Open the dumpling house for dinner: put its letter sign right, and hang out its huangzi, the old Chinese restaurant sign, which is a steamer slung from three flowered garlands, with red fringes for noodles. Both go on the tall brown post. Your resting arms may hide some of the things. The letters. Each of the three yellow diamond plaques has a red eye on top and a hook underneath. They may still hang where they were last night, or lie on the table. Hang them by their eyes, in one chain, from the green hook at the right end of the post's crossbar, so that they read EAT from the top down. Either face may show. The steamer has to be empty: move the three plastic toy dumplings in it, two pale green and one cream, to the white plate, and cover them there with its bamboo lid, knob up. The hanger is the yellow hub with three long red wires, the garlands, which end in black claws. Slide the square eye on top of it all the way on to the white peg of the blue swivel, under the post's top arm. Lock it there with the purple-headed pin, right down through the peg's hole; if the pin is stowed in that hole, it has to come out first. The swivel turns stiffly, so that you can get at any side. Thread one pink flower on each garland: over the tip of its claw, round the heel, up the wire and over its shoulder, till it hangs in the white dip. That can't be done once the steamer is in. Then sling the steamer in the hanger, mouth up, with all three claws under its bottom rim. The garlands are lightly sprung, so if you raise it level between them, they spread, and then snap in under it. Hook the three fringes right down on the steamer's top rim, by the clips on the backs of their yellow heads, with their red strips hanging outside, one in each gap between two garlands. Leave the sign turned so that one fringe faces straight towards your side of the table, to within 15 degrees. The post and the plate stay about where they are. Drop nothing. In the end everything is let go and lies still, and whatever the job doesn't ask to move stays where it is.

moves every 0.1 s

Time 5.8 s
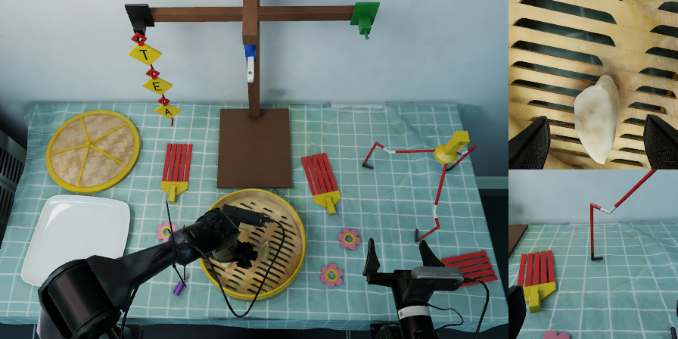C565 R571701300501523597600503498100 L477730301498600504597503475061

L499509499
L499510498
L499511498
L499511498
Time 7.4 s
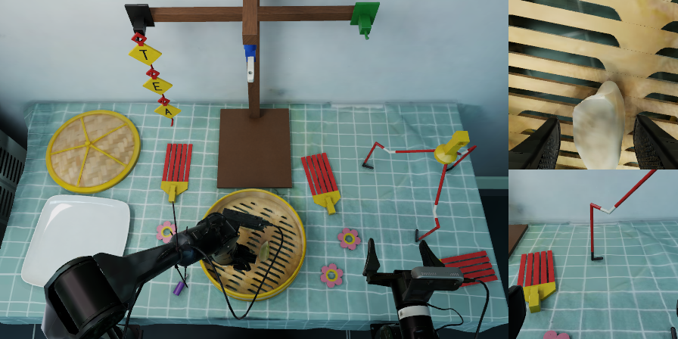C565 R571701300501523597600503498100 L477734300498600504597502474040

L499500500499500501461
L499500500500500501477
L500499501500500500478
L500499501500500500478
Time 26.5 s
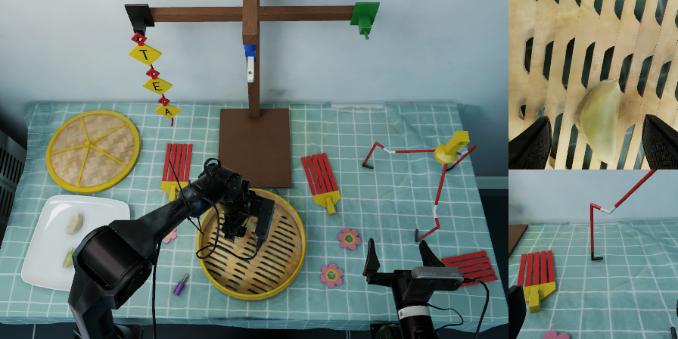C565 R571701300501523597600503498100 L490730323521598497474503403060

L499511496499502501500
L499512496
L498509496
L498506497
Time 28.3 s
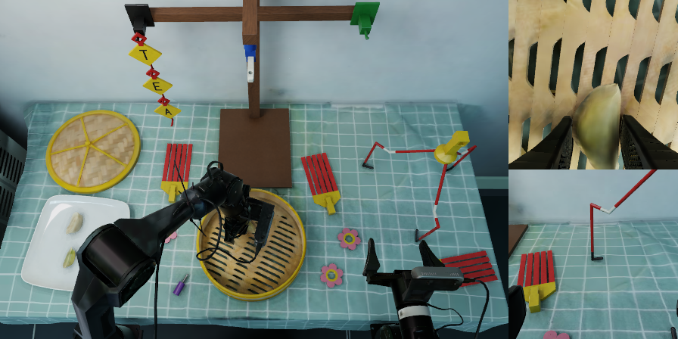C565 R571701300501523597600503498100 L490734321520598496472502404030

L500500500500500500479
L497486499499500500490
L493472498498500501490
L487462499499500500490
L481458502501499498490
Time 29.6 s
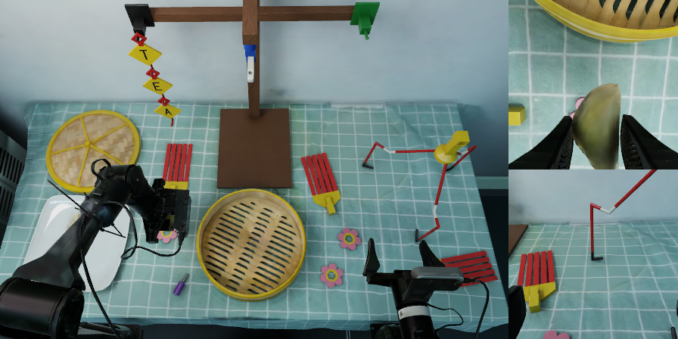C565 R571701300501523597600503498100 L444719319521598499503498400030

L421509490500480503490
L420510490502479503490
L420512491503477503490
L420515491504476504490
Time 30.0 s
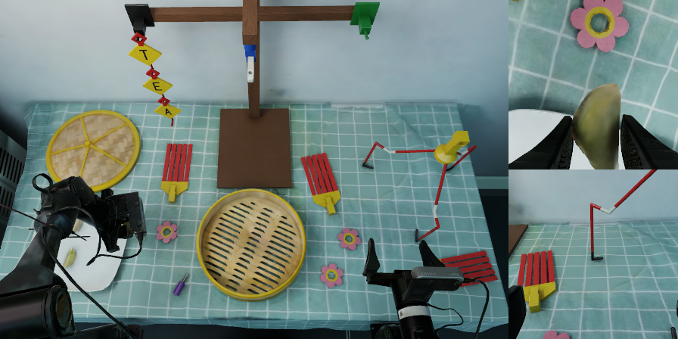C565 R571701300501523597600503498100 L417723317519598505529500404030

L429518490503476502490
L438521490502477501490
L460525492501484500490
L478528496501491500490
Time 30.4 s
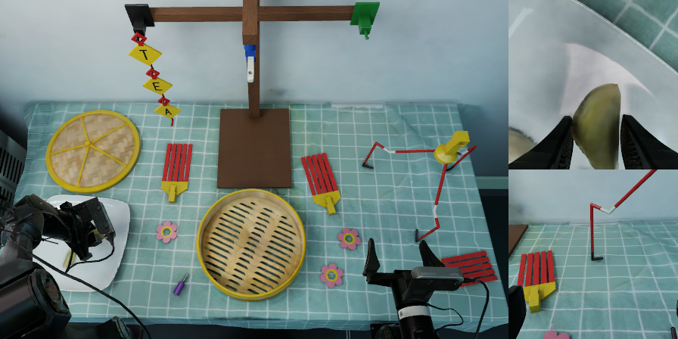C565 R571701300501523597600503498100 L398729315516598512551503414030

L492529497500496499490
L499529496
L500520496
L500510498
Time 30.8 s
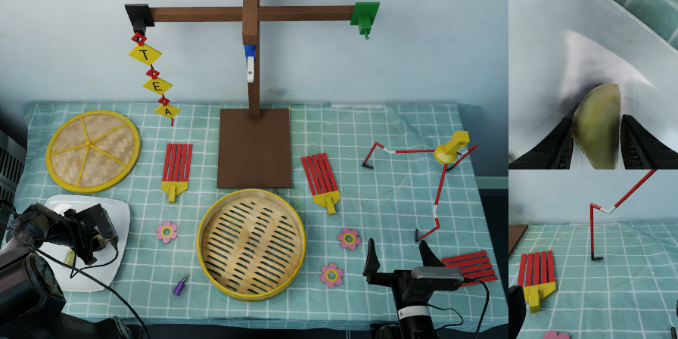C565 R571701300501523597600503498100 L398737314516598513552502415030

L500503499
L500501498
L500501498
L500501498
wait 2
R492489512502495494472 L500501499499500499514
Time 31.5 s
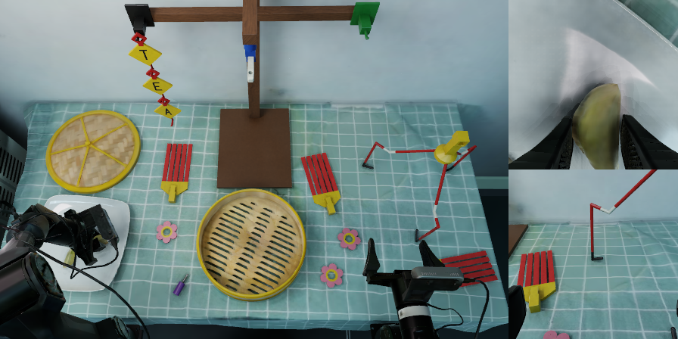C565 R570701300501524597600502499094 L398738314516598513553502415031

R485479523504490489472 L500501499499500499513
R476475533506485484485 L500500500499500500510
R472473538507482481500
R463475543508477477500
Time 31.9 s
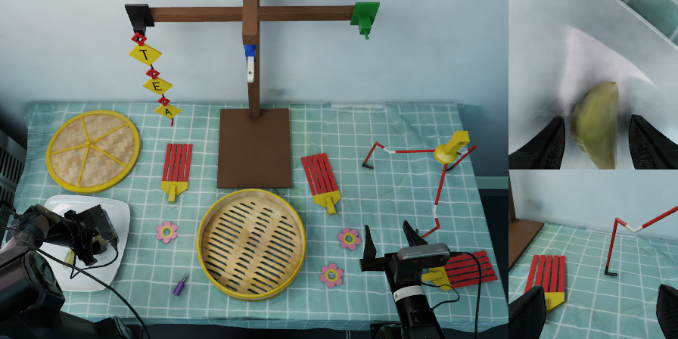C565 R564698309489524596598487514073 L398738313517598512553502415041

R456477547509473474500
R446478550511471476500 L502484498499500499500
R439479552512470479500 L503470496498500498500
R434480550513473485500 L499461508500486500500
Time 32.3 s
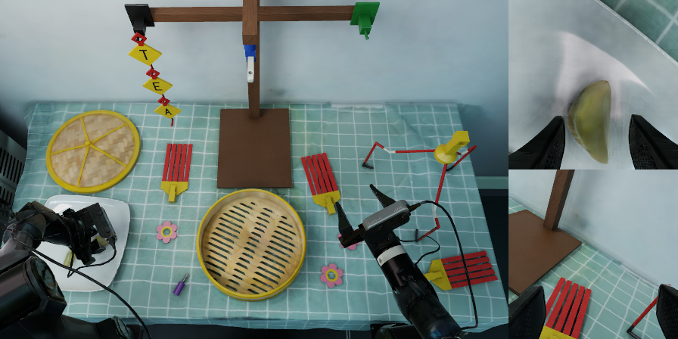C565 R547692326465523591583463541073 L398733313518598511554499416041

R431481548513476489500 L494459521503472502500
R428482545513479492500 L488464541506460503500
R427483544514483494500 L486468554509456503500
R427483542515487496500 L484474565512454501500
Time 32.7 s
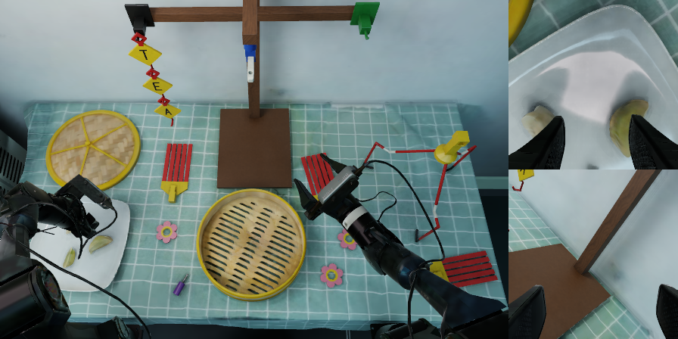C565 R524690341445518582566449556073 L394722326509597521583505444041

R426483541515489497500 L482480571513453500500
R426483539515492498500 L479483576516454499500
R426483538516494499500 L479484579517454498500
R425483536516496500500 L480484579519457496500
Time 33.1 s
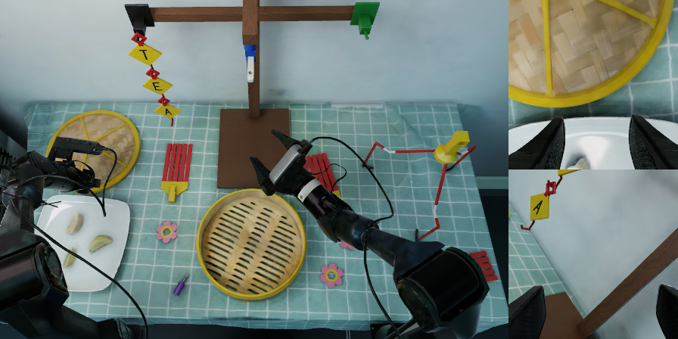C565 R499687354437508577558439554073 L388718349495593536599508493041

R425483536516498501500 L481484579521459495500
R425483535516500502500 L485486566518469496500
R425483534516501503500 L488487554516477497500
R427484531515502504500 L493491532510488499500
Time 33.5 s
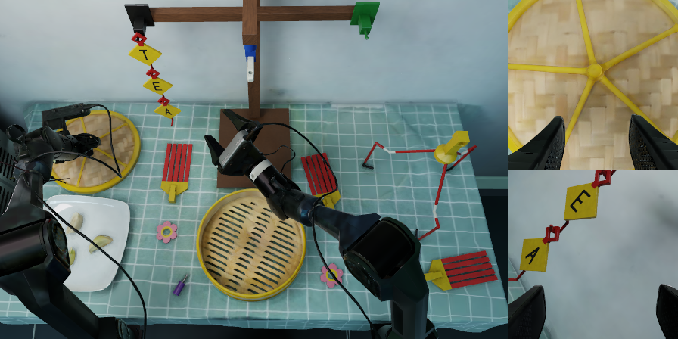C565 R473684366435495576558431544073 L384716368485587546596502528041

R428484529515502505500 L496493518506494500500
R441486523512502505500 L498494509504498501500
R452488517509502505500 L498494506503500501500
R473492510505501503500 L499494505503500502500
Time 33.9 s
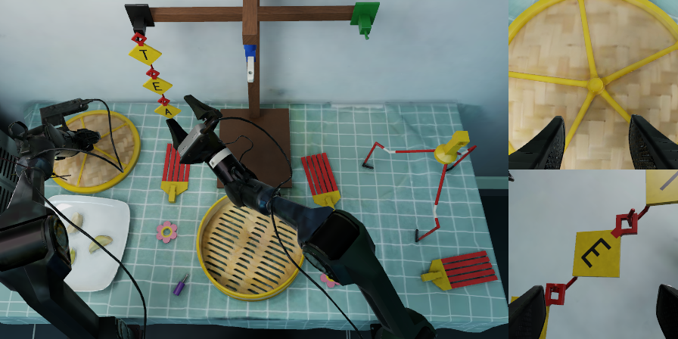C565 R454681373437481575561429534073 L383715370484587547595501531041

R487494505503501502500 L499494506503500502500
R496496502 L499495505503500501500
R498495501 L499496504
R500495501 L499497502
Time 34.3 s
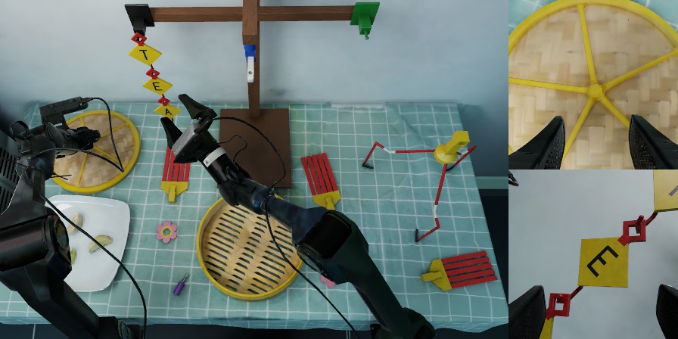C565 R452681374437480575562429533073 L383715371483585549595501531041

R500495501 L500498501
R500496501
R500497501
hold
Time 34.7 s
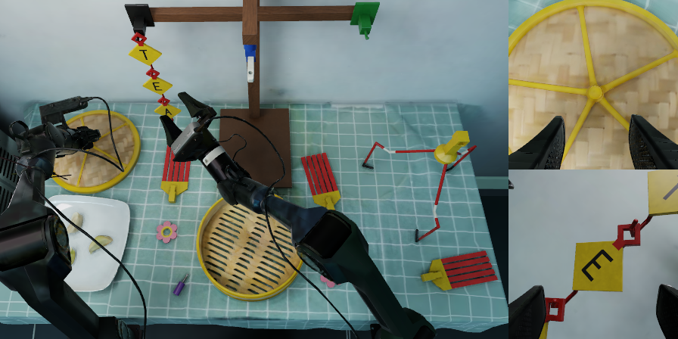C565 R452680374437479575563429532073 L383714371483585549595501531041

hold
hold
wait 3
L498509506
L496519512501500501500
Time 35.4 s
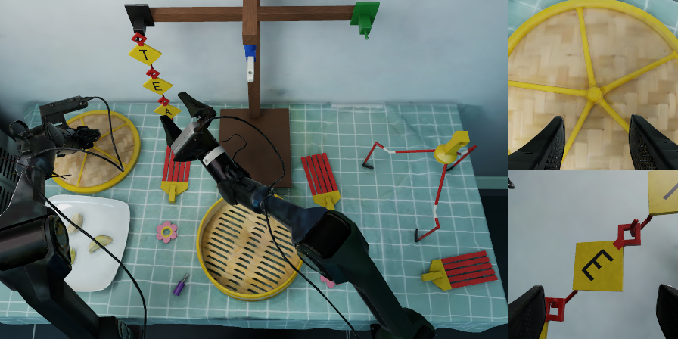C565 R452680374437479575563429532073 L383715372483585550595501531041

L496518511
L496522510
L497521509
L498521509
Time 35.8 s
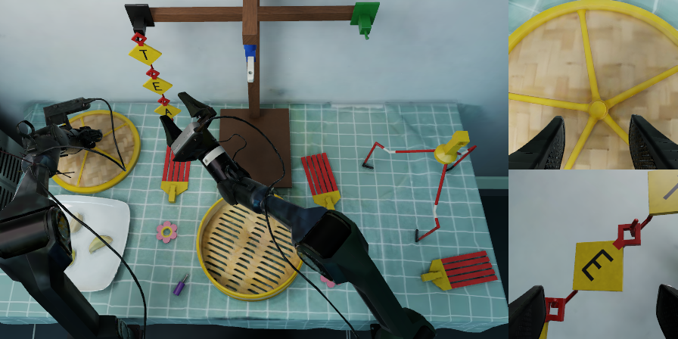C565 R452680374437479575563429532073 L381721375482584551595502531041

L499516506
L499514506
L498512506
L498512506
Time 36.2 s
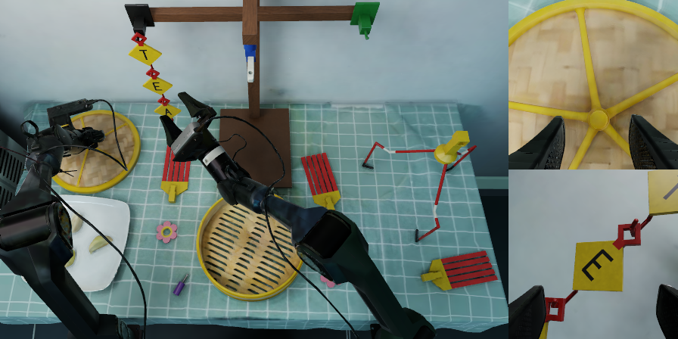C565 R452680374437479575563429532073 L381724377482584551595502531041

L499510504
L499509503
L500510503
L499511504
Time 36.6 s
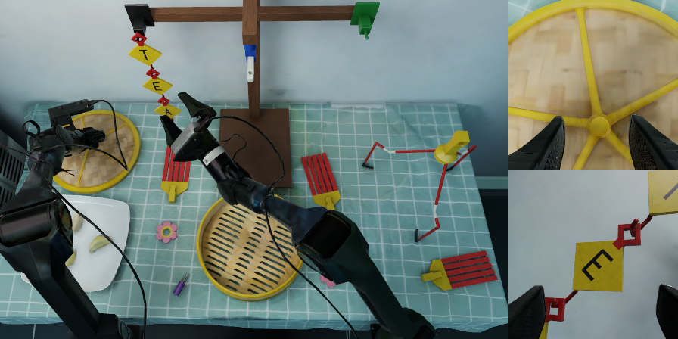C565 R452680374437479575563429532073 L380726378482584551595501531041

L499512504
L500509503
L500506501
L500504501
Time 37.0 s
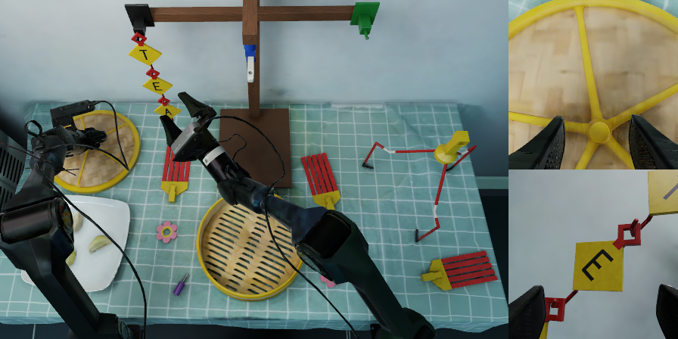C565 R452680374437479575563429532073 L380728379482584551595501531041

L500504500
L500504500
L500504500
L500504500
L500503500
hold
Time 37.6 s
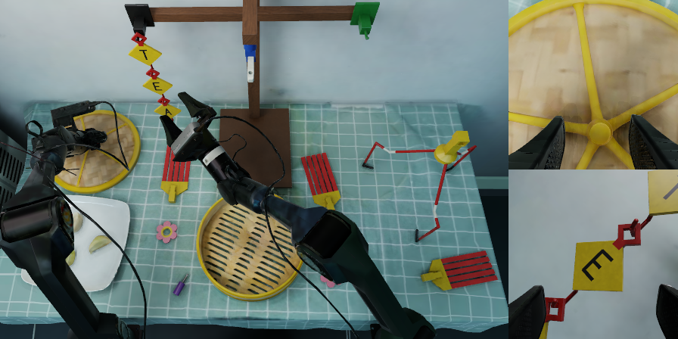C565 R452680374437479575563429532073 L380729379482585550595501531041

hold
hold
L500500500499500500460
L500500500499500500460
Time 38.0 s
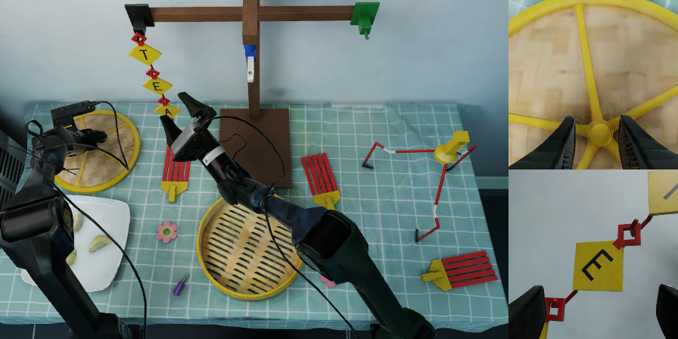C565 R452680374437479575563429532073 L380729379482584551595501531021

L500500500499500500473
L501501498499500500487
L500501498499500500487
L500501498499500500487
L501491497498500499490
L501481496
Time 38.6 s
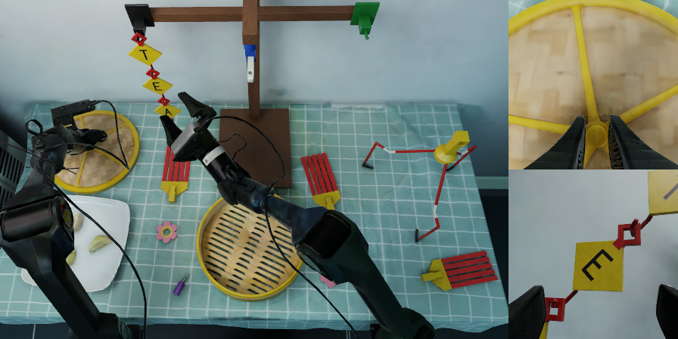C565 R452680374437479575563429532073 L380728379483585549595502531014

L502471496
L501462498
L500458493503502501490
L499456487506505503490
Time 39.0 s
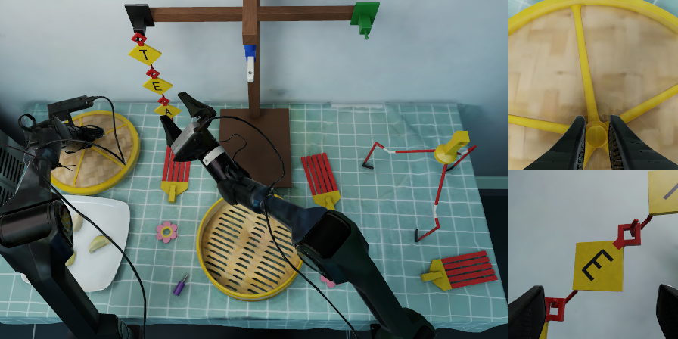C565 R452680374437479575563429532073 L382721376484587546596502529014

L500463463506507503490
L500473442504507501490
L500481427502504500490
L500485422502503501490
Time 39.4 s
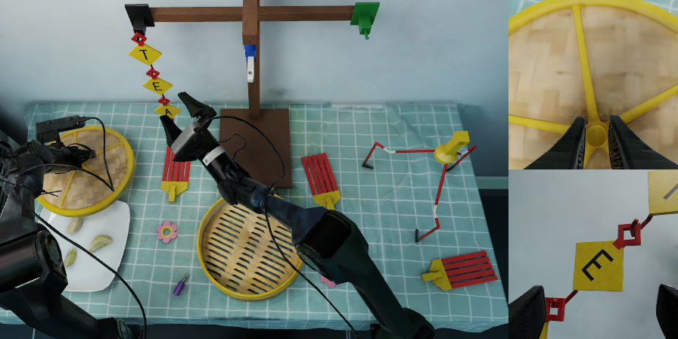C565 R452680374437479575563429532073 L383715356489588547598501522014

L501488420503501501490
L501491420504500502490
L501495422505497503490
L501499424505495503490
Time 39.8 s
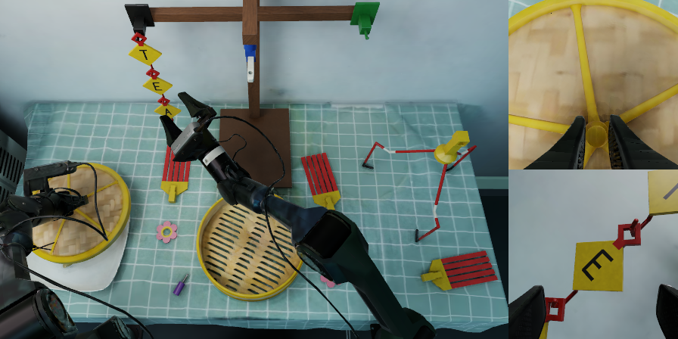C565 R452680374437479575563429532073 L384714328489588547598500522014

L499504441505494503490
L498509457504493503490
L497512478504495502490
L496513492504497502490
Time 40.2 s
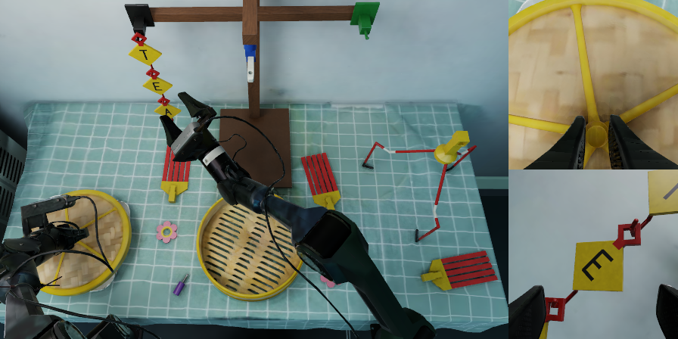C565 R452680374437479575563429532073 L385718313487587548596500527014

L495514500503498502490
L496517501502498501490
L497513500
L497507500
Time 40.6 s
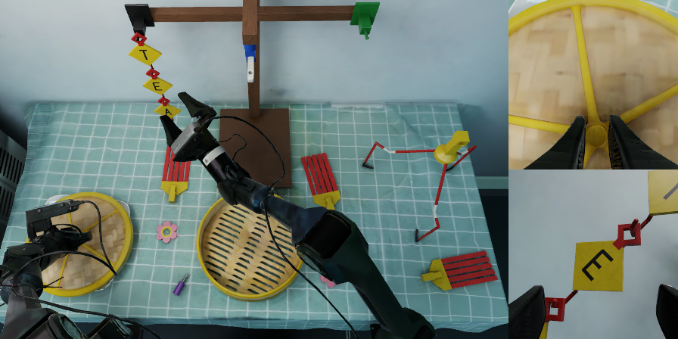C565 R452680374437479575563429532073 L385722313486586550596500527014

L497502500
L498503499
L498503499
L498502499
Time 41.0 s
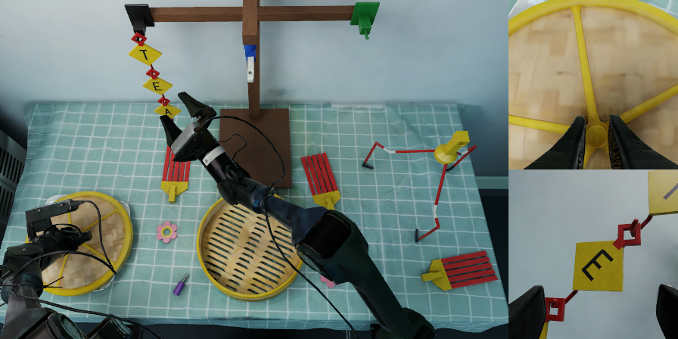C565 R452680374437479575563429532073 L385722314486585550596500527014

L498502499
L499502498
L499502498
L499502498
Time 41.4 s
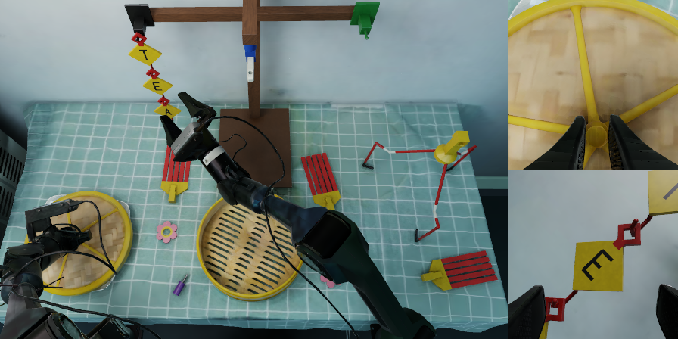C565 R452680374437479575563429532073 L384722314485585550596500528014

L499502498
L499502498
L499502498
L499502499
L499502498
R493500510498498500500 L499502498
R487501519496497499500 L499502498
R488502518496497499500 L499502499
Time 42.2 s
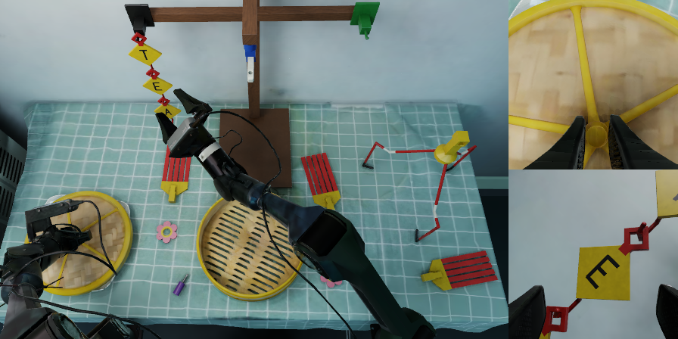C565 R449680377436481574562430535073 L384722314485585551596500528014

R491500517498498499500 L499502499
R493498517 L499502498
R495497514 L499502498
R494497512 L499502499
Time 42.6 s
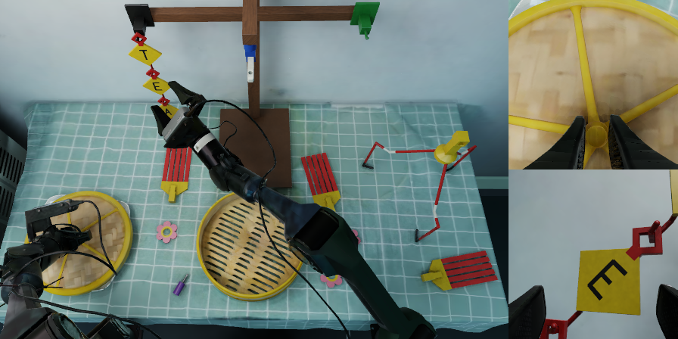C565 R446680382435481574561430536073 L384722314485585551596500528014

R494497512 L499502499
R494498511 L500501499
R498499508 L500501499
R497497511 L499502499
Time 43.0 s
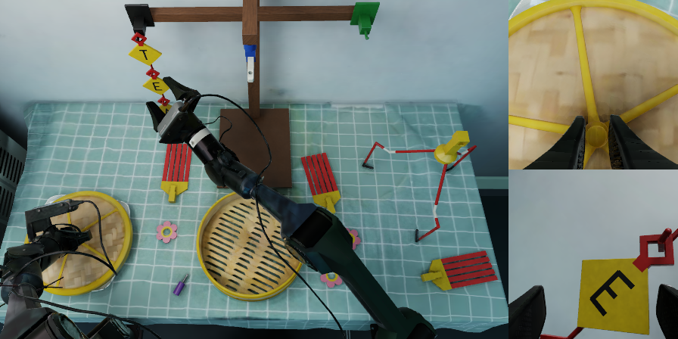C565 R443679384434482573561430537073 L384722314485585551596500528014

R495493514501501501500 L500501499
R497494512
R501497508
R503500505
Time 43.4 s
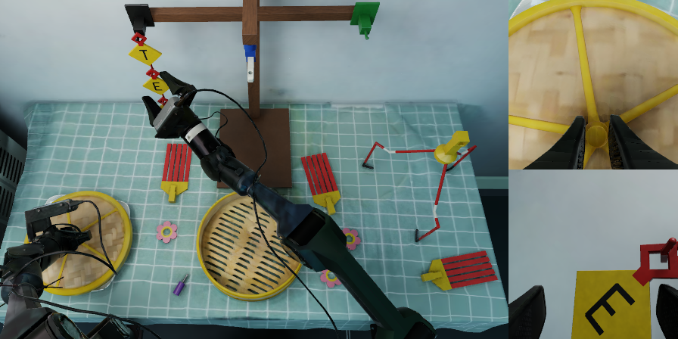C565 R441678386435480573561430536073 L384722314485585551596501528014

R503500504
R503499503
R504499503
R503499503
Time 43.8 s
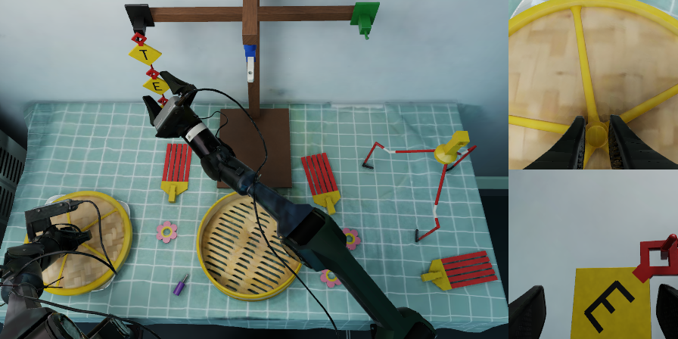C565 R442678387435480574562430536073 L384722314485585551596501528014

R502499502
hold
hold
hold
hold
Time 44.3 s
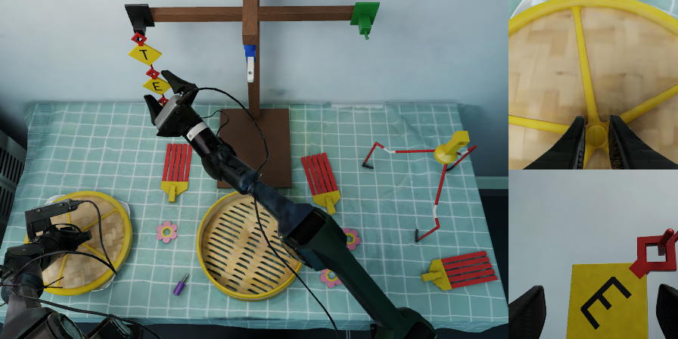C565 R442678387435481574562430536073 L384722314485585551596501528014

R500499499500500500466
R500499500500500500466
R500499499500500500479
R500499500500500500492
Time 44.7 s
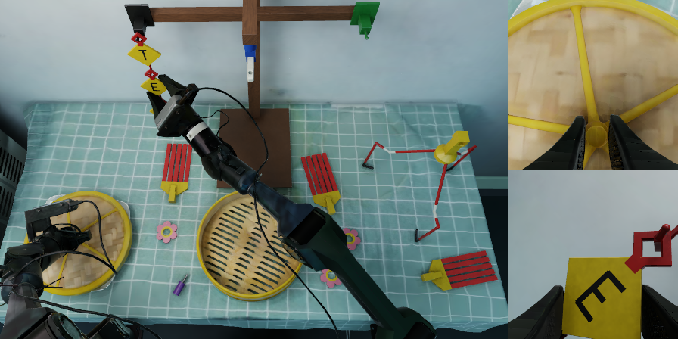C565 R442678387435481574562430536047 L384722314485585551596501528014

R500499500500500501492
R500499500500500501492
R501498499498500500490
R501497498497500500490
